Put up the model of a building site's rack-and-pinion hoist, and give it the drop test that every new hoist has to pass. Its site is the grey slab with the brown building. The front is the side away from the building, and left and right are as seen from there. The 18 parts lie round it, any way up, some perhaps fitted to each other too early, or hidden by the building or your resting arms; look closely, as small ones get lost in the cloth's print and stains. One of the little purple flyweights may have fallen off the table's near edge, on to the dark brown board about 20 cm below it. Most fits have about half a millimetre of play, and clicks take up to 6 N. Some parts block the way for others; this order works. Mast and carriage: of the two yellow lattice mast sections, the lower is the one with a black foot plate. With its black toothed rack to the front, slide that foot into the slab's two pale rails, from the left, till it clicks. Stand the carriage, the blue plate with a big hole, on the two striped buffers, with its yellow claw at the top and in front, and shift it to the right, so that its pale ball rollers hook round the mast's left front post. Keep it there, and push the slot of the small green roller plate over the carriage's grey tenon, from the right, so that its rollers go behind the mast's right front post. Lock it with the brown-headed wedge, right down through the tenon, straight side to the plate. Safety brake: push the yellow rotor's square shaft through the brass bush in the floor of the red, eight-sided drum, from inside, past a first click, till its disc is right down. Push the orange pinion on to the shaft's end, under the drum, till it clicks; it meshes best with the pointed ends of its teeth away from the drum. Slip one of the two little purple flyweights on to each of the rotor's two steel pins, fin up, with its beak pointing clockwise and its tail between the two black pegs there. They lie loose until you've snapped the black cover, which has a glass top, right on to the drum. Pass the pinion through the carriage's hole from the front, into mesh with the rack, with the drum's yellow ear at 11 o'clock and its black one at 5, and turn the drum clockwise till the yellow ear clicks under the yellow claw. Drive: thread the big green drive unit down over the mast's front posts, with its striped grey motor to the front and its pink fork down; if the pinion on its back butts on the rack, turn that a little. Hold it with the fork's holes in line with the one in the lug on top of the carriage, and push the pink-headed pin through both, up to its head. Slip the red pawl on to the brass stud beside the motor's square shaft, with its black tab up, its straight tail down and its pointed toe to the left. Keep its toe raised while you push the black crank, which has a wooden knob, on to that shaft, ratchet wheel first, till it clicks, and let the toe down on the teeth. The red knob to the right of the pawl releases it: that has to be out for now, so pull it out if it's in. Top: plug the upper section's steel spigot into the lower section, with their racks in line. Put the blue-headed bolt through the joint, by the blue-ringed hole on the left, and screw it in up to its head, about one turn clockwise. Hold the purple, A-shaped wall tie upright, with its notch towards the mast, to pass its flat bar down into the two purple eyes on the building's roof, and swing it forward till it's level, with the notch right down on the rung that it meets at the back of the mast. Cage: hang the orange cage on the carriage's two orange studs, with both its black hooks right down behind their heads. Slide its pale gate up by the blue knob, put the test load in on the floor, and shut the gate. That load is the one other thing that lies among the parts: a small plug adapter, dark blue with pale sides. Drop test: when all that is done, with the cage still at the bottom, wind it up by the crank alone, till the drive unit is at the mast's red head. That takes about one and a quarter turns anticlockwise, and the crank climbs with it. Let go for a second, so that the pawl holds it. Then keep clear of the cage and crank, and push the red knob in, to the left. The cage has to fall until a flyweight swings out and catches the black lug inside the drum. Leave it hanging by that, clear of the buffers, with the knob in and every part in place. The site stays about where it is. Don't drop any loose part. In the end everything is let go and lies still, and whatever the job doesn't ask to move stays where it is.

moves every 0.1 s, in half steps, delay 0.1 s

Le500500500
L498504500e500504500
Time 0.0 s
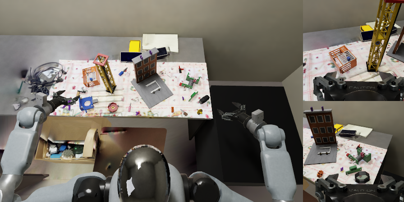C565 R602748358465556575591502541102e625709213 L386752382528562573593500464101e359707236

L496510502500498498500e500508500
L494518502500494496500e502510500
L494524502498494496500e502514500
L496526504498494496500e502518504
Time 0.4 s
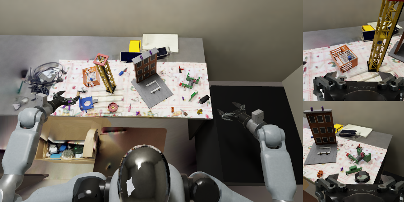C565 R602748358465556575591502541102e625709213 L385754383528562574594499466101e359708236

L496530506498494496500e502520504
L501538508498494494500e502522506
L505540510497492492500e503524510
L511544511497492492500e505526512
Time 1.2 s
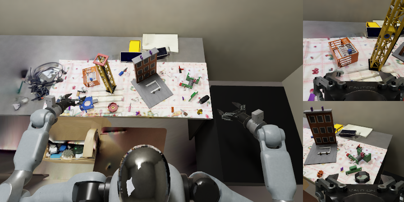C565 R602748358465556575591502541102e625709213 L389769388527562574596490474101e361718241

L546548523496498494500e506526536
L550546525496500496500e505522540
L554544527494502498500e505520544
L558540528494502498500e507516548
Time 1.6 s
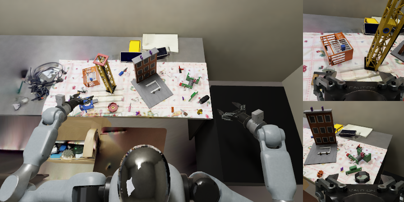C565 R602748358465556575591502541102e625709213 L399778393528563572596487475101e362723249

L560538526496504500500e505510548
L558536526496506502500e505506550
L556530524496506504500e507502552
L552526525496504506500e507498552
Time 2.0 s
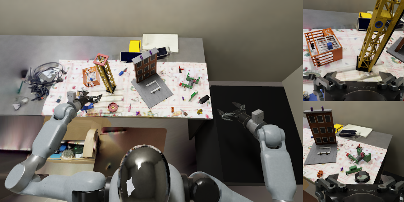C565 R602748358465556575591502541102e625709213 L411785399529566569595487472101e363725259

L548524523497504508500e507492550
L543518521497506508500e507488550
L535516518497506510500e507486546
L527514518499504510500e507484542
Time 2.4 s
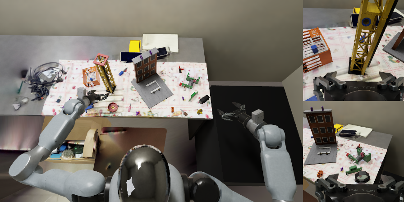C565 R602748358465556575591502541102e625709213 L420789404528569567595492469101e364723269

L523512517499504510500e506482538
L515510513499504510500e506480534
L511506511499502510500e504482530
L505506510499502510500e504484524
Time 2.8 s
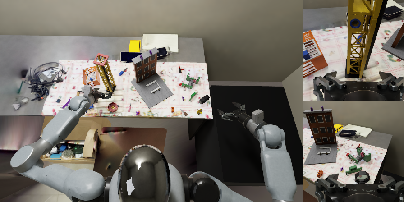C565 R602748358465556575591502541102e625709213 L424790407524571566594499467101e365719276

L507502510499502508500e503486520
L500504506e503490514
L502502504e500494506
Le500498502
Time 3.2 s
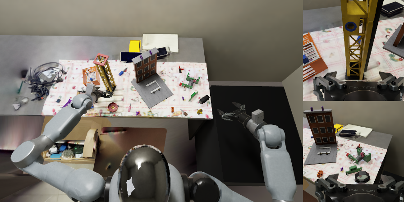C565 R602748358465556575591502541102e625709213 L425791409522573565594503466101e366717280

hold
hold
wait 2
L503512512500500502477
L507522522502500502477
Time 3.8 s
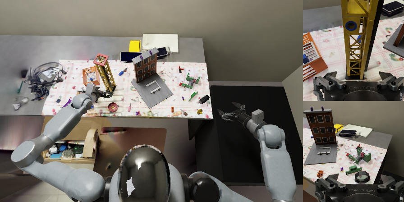C565 R602748358465556575591502541102e625709213 L425791409521573565594503466098e366717281

L507526522502500500484
L501522514
L501518512e507490520
L503514510e505486520
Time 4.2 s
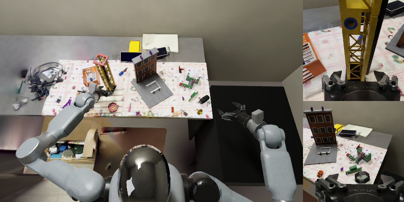C565 R602748358465556575591502541102e625709213 L427795413521572566594503466079e368719284

L503514508
L503514508
L505512510
L503512510
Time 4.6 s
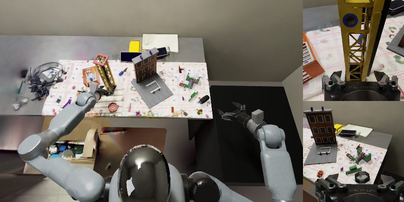C565 R602748358465556575591502541102e625709213 L427798416521572566594504466079e370718287

L500510506
L500506500e501488508
L500504498e500488506
hold
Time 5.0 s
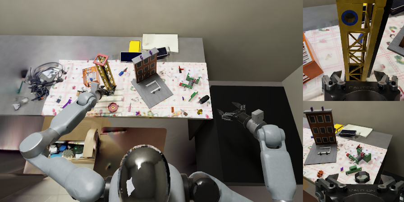C565 R602748358465556575591502541102e625709213 L428799417521572566594503466079e370718289

hold
L498502498498500502460
L498502498498500502460
L500500500500500500460
